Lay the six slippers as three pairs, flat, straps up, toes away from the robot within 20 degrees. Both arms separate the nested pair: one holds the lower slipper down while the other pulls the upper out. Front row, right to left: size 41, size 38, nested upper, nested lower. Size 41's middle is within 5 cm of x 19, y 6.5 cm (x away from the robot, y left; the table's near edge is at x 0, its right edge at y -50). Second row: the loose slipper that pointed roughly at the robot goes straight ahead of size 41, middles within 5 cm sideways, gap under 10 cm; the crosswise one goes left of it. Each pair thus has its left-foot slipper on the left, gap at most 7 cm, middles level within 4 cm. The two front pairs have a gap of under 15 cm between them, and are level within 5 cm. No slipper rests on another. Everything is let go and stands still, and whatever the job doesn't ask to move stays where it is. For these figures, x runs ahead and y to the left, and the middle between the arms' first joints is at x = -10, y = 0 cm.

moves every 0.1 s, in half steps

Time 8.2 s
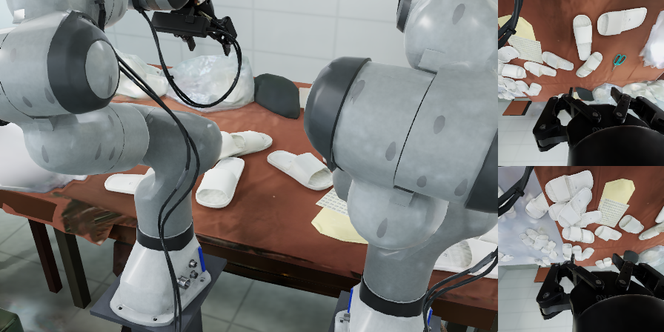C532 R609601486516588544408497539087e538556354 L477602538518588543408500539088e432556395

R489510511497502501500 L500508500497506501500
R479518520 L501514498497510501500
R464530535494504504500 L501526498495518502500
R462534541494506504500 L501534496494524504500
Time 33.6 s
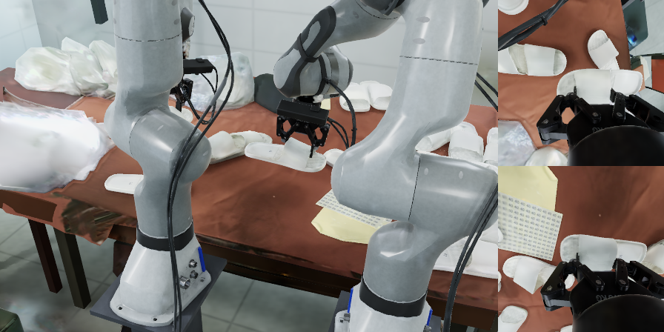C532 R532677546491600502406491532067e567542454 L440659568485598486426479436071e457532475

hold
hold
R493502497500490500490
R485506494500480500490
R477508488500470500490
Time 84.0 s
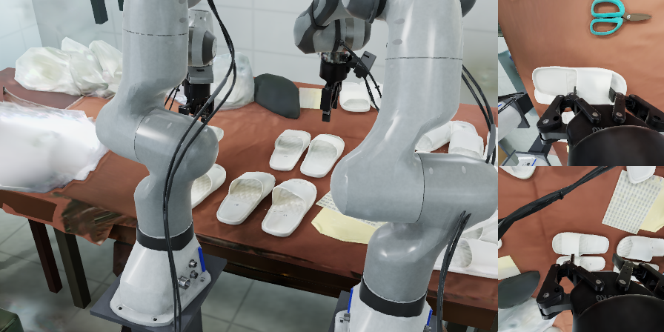C532 R556661569500600499464499407088e563546460 L461674568494599489550513586071e464535482

L447498461500484500490
L447498459500484500490
L447498461500484500490
L447504461502484501490
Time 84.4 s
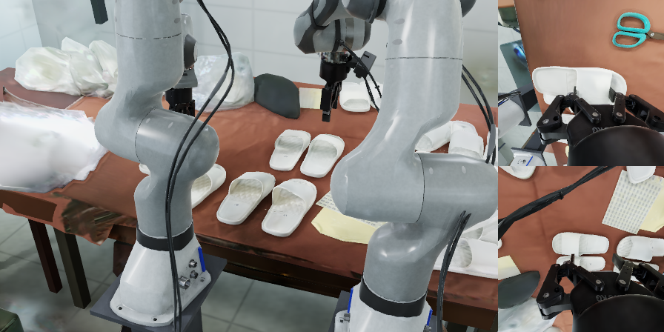C532 R556661569500600499464499407088e563546460 L450674560496599488539513591071e458533477

L448510462502484501490
L461530469502488501490
L474544479500492500490
L489534491
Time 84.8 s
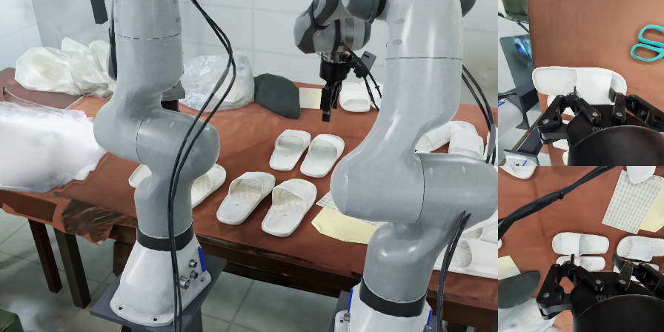C532 R556661569500600499464499407088e563546460 L441679553496599488530513595071e456533477

L497530501
L503524503
L499532502
L499522502
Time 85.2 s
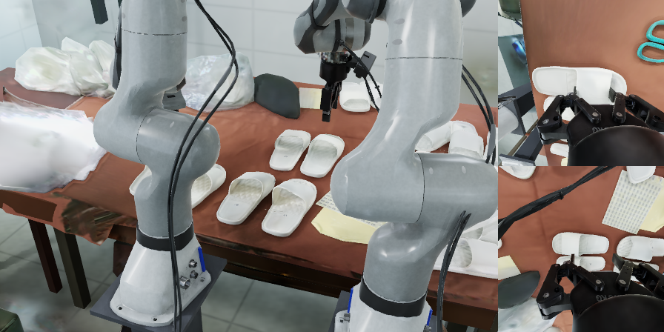C532 R556661569500600499464499407088e563546460 L441686553496599487530513595071e459536483

L501514503
L499512502
L499516502
L499514502
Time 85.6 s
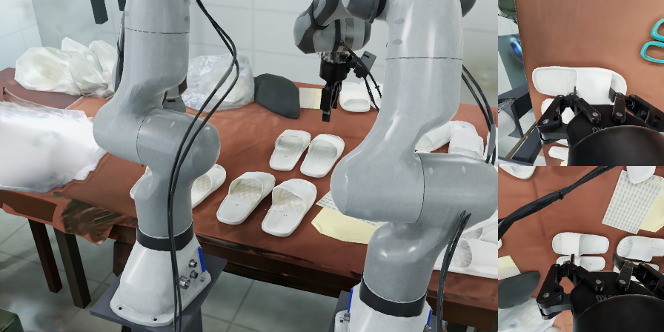C532 R556661569500600499464499407088e563546460 L440689552496599488530513595071e461537486

L501512503
L499514502
L499512502
L501506503
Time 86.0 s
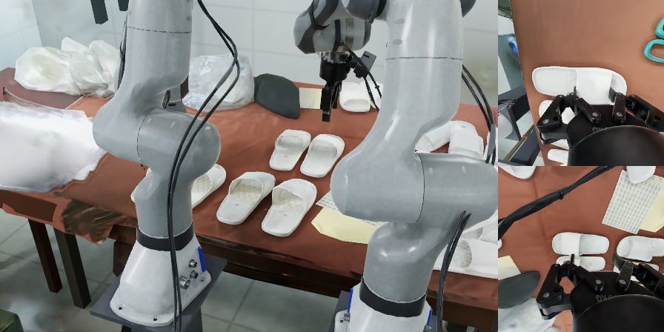C532 R556661569500600499464499407088e563546460 L441692553496599488530513595071e462538488

L499498504
hold
hold
hold
hold
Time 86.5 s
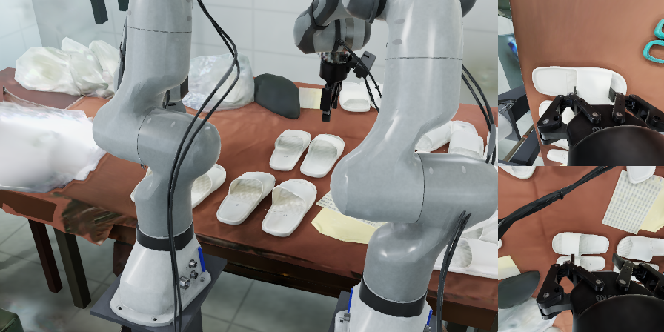C532 R556661569500600499464499407088e563546460 L441692553496599488530513595071e462538488

L500498500500500500517
L500498500500500500517
L500498500500500500517
L500498500500500500511
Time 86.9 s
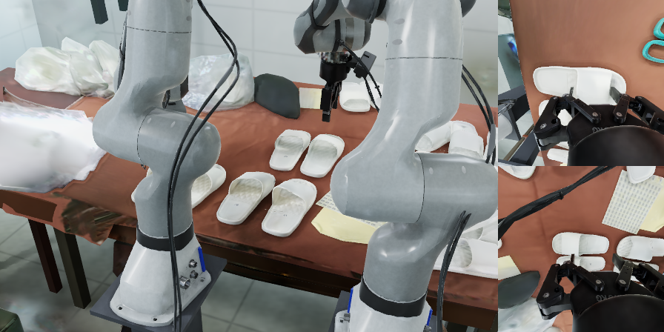C532 R556661569500600499464499407088e563546460 L441691553497599488530513595087e461538488

L500484500
L501470503
L502444505
L501430507
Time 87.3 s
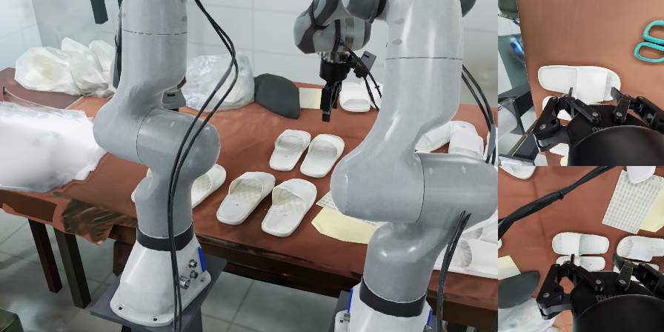C532 R556661569500600499464499407088e563546460 L441683554497599488530512595088e458535481

L503414510
L503404508
L503410508
L501420507
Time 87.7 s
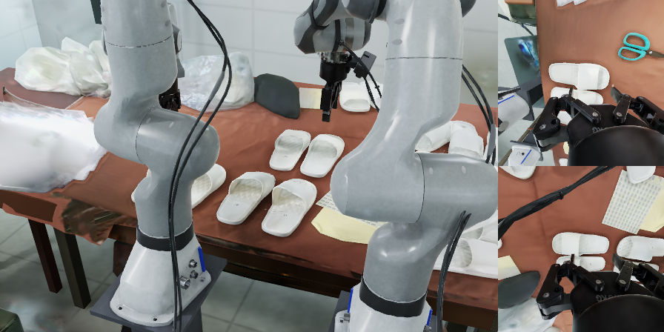C532 R556661569500600499464499407088e563546460 L442666556497599488530512595088e451531468

L502454505
L503476503
L502496501
hold
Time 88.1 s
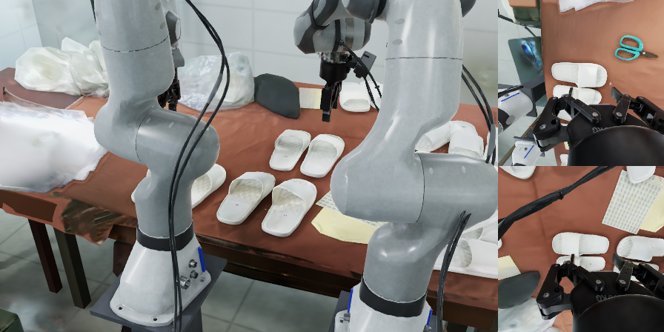C532 R556661569500600499464499407088e563546460 L442659557497599488530513595088e449530464

hold
hold
hold
hold
hold
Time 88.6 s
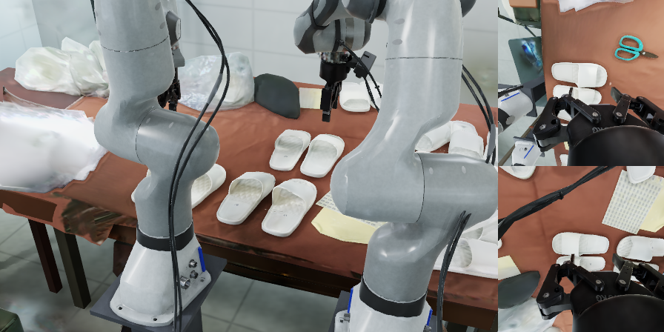C532 R556661569500600499464499407088e563546460 L442659557497599488530513595088e449530464

hold
hold
hold
hold
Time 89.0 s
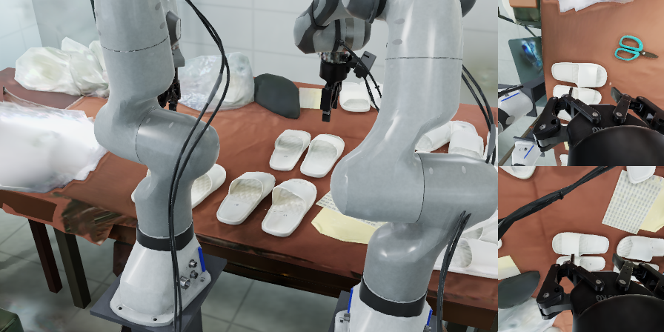C532 R556661569500600499464499407088e563546460 L442659557497599488530513595088e449530464

hold
hold
hold
hold
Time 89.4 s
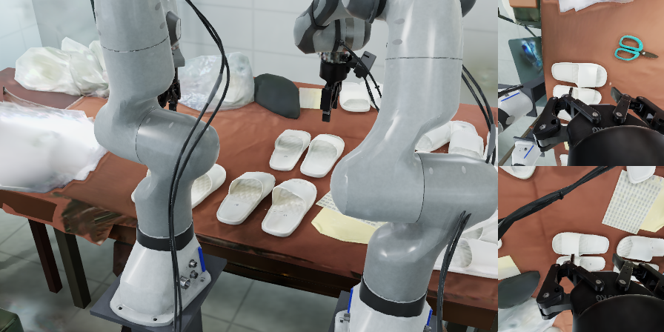C532 R556661569500600499464499407088e563546460 L442659557497599488530513595088e449530464

done
